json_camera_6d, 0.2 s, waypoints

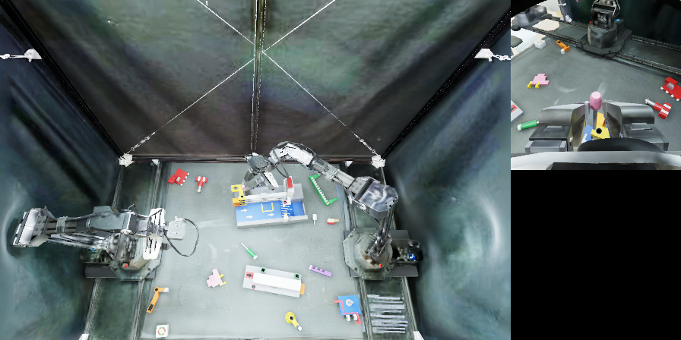R -39 62 1074, -75 60 27, -49 -79 38, 12. L -283 232 952, 27 42 86, 0 -90 44, 29. Camera 1219, 3 -43 -90
{"right": {"position": [-0.039, 0.062, 1.074], "rotation": [-0.441, -0.156, -0.884, -0.486, -0.786, 0.382], "gripper": 0.012}, "left": {"position": [-0.283, 0.232, 0.952], "rotation": [-0.963, 0.116, 0.243, 0.002, -0.898, 0.439], "gripper": 0.029}}

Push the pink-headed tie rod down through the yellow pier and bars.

{"right": {"position": [-0.041, 0.064, 1.087], "rotation": [-0.436, -0.164, -0.885, -0.478, -0.791, 0.382], "gripper": 0.000}, "left": {"position": [-0.284, 0.232, 0.952], "rotation": [-0.964, 0.115, 0.241, 0.001, -0.900, 0.435], "gripper": 0.029}}
